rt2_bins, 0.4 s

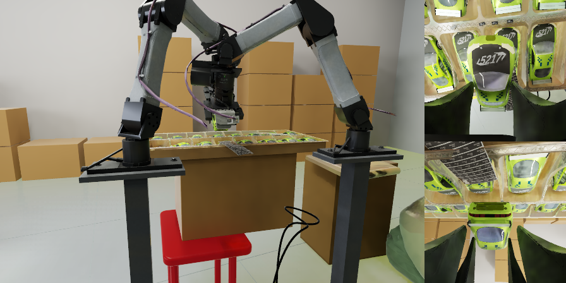R 234 42 88, 43 -6 -90, 12 99 -1, 68. L 273 37 108, 34 -4 -94, -10 -99 0, 50. Camera -625 269 181, 96 -22 -18, -23 -97 0

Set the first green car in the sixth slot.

0 128 128 128 128 129 128 155 128 128 128 128 128 128 179
